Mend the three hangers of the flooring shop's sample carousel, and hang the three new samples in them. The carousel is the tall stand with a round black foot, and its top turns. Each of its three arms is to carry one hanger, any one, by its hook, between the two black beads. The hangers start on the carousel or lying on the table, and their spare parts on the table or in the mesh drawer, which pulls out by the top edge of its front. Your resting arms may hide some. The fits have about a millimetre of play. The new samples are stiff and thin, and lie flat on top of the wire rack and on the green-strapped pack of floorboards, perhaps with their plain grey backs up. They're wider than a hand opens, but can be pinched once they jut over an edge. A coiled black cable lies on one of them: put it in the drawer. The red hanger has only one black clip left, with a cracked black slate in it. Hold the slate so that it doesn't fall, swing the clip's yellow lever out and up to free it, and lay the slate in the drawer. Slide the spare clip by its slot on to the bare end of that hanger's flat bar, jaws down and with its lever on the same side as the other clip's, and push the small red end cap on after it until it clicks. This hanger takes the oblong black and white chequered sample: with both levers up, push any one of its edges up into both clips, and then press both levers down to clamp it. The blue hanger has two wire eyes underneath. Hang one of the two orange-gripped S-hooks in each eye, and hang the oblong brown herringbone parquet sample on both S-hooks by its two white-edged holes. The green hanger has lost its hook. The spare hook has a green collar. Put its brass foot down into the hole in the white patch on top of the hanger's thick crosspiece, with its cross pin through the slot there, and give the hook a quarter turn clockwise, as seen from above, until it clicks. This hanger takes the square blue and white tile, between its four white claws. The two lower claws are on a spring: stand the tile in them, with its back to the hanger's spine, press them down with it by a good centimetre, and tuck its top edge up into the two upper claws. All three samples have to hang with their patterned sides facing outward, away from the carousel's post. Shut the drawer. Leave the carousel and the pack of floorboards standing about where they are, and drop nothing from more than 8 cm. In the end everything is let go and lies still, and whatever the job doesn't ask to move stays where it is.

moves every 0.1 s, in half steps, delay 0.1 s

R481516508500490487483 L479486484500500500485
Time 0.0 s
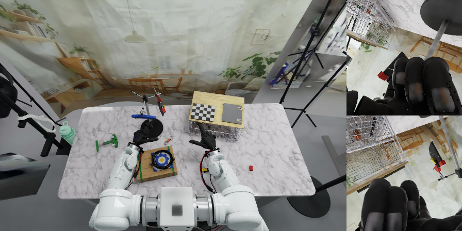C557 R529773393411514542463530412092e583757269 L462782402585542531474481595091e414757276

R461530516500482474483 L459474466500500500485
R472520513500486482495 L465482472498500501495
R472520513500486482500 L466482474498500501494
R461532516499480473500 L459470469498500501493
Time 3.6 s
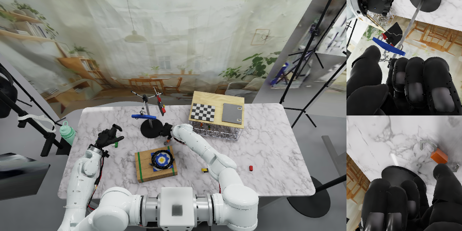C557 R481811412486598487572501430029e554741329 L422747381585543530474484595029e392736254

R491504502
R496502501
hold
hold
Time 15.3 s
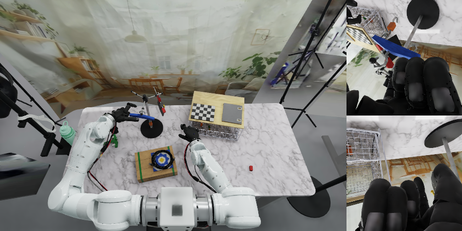C557 R509782402424553538468519407031e574760284 L440737405573568501482518597089e383725293

R545522489506508467500 L517546525
R551524490505510465500 L517550512
R548522489506510467500 L520528502
R549522494508510465500 L517508499
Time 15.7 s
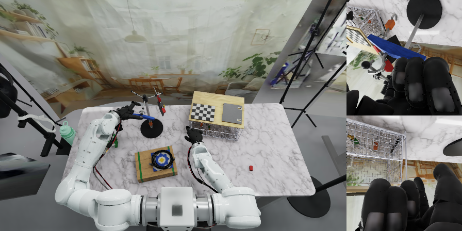C557 R520786401442567546467533411031e579759283 L443743408573568501482518597089e386727298

R552522497507510464500 L519504498
R554522500504510463500 L517502496
R557518503505510465500 L517502496
R559514509507510464500 L516500497
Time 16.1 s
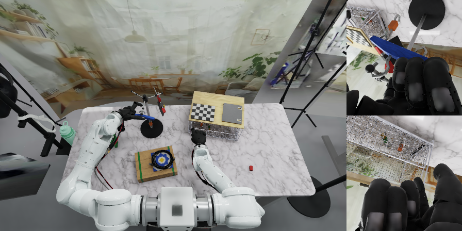C557 R532790401466577554471545416031e583757284 L446743408573568501482518597089e387728298

R560516513505510462500 L517502496
R561512518504512463500 L519502498
R565510522504512463500 L522502498
R538504515502506480500 L516500497
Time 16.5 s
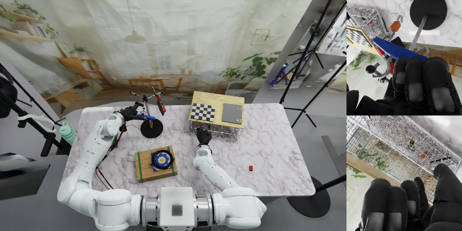C557 R545792405493581559478556420031e585756287 L448744407573568501481518597089e387729299

R539504517502506480500 L514500499
R555502523503510469500 L516500500
R545504517502508477500 L516498500
R532518518501504489500e487506503 L516498500
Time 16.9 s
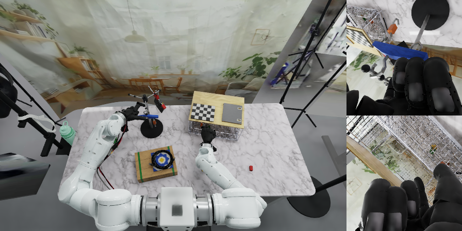C557 R554792409508579560482561422031e585756290 L450744408573568501481518596089e388729300

R533532522500502490500e481508505 L517498502
R535542521498504494500 L520498502
R528542519 L521498504
R513524510500500500468 L516498500
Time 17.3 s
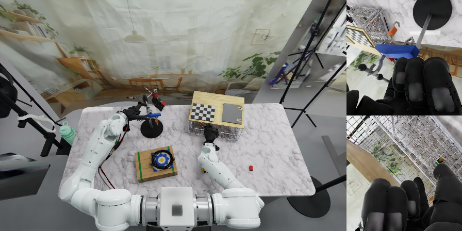C557 R560799413513579560485562423031e583756291 L453744408573568501481518596089e389730301

R505508503500500500468 L510498500
R498500501500500500494 L504498499
R500500500500500500495 L504498499
R500500500500500500495 L504498499
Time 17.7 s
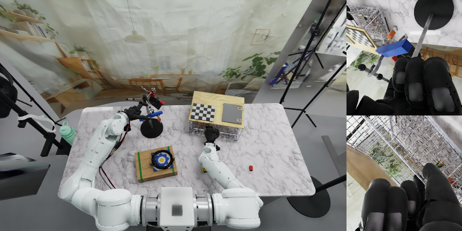C557 R560800413513579560485561423008e582756292 L453744408573568501481518597089e389730301

R498500501500500500495 L504500499
R494502474 L504500499
R489502445 L504500499
R485502427
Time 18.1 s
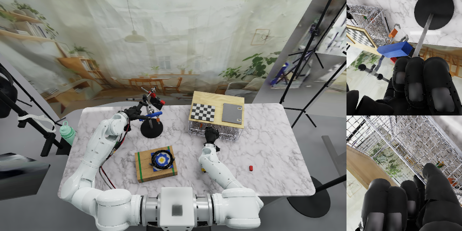C557 R559800408513579560484562423008e583757288 L454744408573568501482518597089e389730301

R485502427e505506439
R485502430e500506436
R486502429
R485502427
